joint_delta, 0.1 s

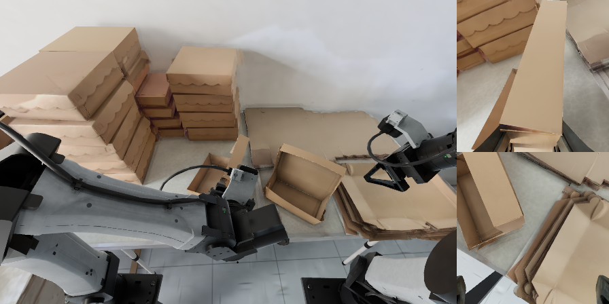R joints -39 71 70 -80 -28 -70, 216 -346 211, 40 28 -87, 56 -83 -1, 94. L joints -78 93 52 -29 -70 -47, 215 10 148, 94 7 -32, -5 -93 -37, 31. Camera -82 -12 572, 69 4 -72, 3 -100 -3

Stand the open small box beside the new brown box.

R500500500500500500499 L499506478518470495497
